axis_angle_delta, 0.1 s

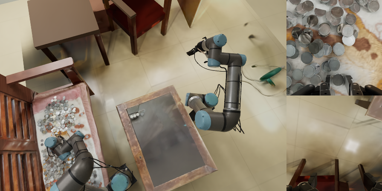R 373 -540 438, 50 -3 -86, 2 100 -3, 87. L 542 677 10, 10 0 -100, 99 -4 10, 33. Camera 6 259 1505, 28 -24 -93, -64 -76 0

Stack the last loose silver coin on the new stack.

right gripper: 8.7
left position: 0.0 0.0 0.3; rotation: 0.13 -0.97 -0.19 0.1; gripper: 3.2
